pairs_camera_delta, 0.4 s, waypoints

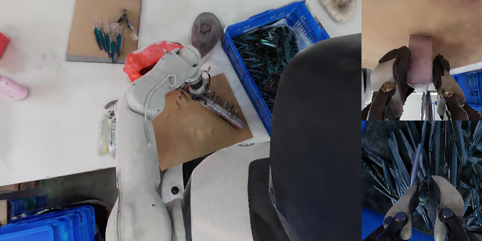R 454 -101 932, -12 15 98, 50 -85 19, 10. L 108 -98 951, 37 49 79, 60 -77 20, 22. Camera 950, 0 -22 -98

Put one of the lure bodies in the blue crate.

R: position x=-5 y=-3 z=+7 rotation rx=-1.5 ry=+2.3 rz=-1.0 grip=-10 | L: position x=+0 y=+0 z=+0 grip=-11
